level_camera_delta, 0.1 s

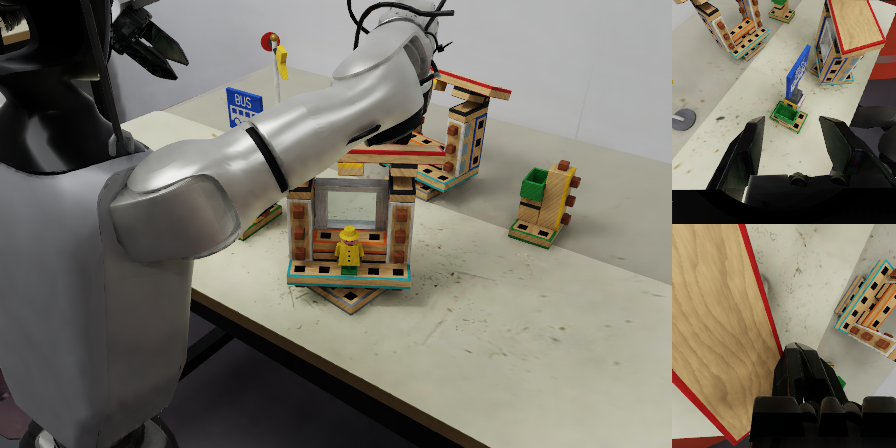R 84 355 726, 2 97 24, 29 -24 93, 0. L -221 290 829, 75 65 -5, -9 3 -100, 49. Camera 541, 0 55 83, 100 0 0

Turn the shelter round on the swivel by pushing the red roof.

R517502470497499499500 L500500500500500500501
